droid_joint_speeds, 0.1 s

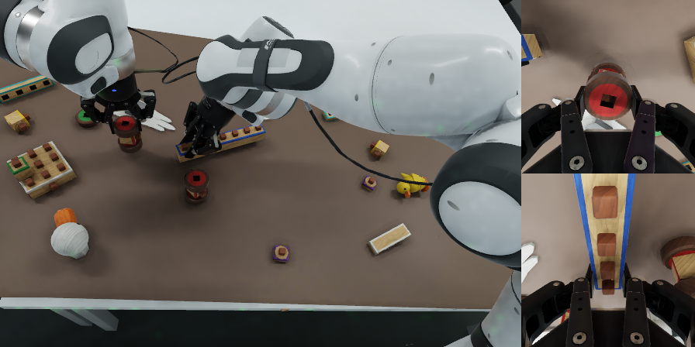R joints 30 25 7 -105 36 132 78, 477 65 51, -20 45 -87, -91 -41 0, 32. L joints -11 2 -17 -126 1 128 142, 490 197 95, -1 0 -100, -24 97 0, 52. Camera 8 11 714, 52 -15 -84, -2 -99 16

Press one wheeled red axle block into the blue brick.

[0.00, 0.00, 0.00, 0.00, 0.00, 0.00, 0.00, 1.00, 0.00, 0.04, 0.00, -0.03, 0.02, 0.07, -0.01, 0.87]
